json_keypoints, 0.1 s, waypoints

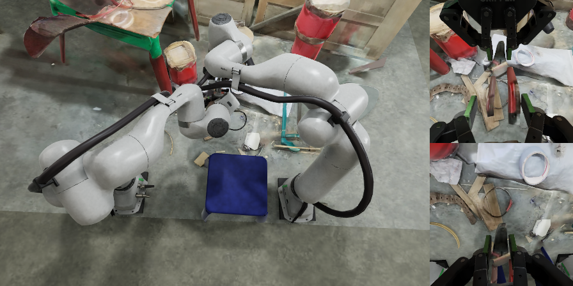R 430 -2 297, -6 0 -100, 0 -100 0, 32. L 334 0 306, 71 2 -70, 1 -100 -2, 71. Camera -232 3 1274, 35 0 -94, 4 -100 2
{"right": {"points": [436.8, -2.5, 416.6, 429.7, 23.8, 296.9, 429.5, -28.2, 296.8]}, "left": {"points": [248.2, -2.7, 390.6, 334.2, -45.6, 305.6, 333.0, 45.4, 307.1]}}

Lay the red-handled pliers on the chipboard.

{"right": {"points": [437.3, -1.8, 417.3, 430.3, 8.2, 297.5, 430.2, -11.8, 297.5]}, "left": {"points": [252.9, -4.0, 385.0, 337.9, -50.1, 300.7, 338.4, 40.8, 300.4]}}
